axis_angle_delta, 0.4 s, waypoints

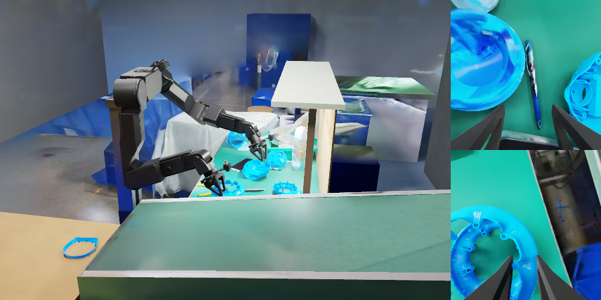R 391 -270 78, 52 -18 -83, -34 -94 -1, 27. L 557 217 54, 42 -25 -87, -32 -94 12, 55. Camera 562 -1766 818, -10 93 -34, 99 10 0

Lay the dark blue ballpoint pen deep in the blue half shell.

right position: 0.0 0.0 0.0; rotation: -0.44 0.73 -0.53 0.2; gripper: 0.0
left position: -0.8 -1.1 -1.0; rotation: -0.44 0.76 -0.49 1.1; gripper: 5.6
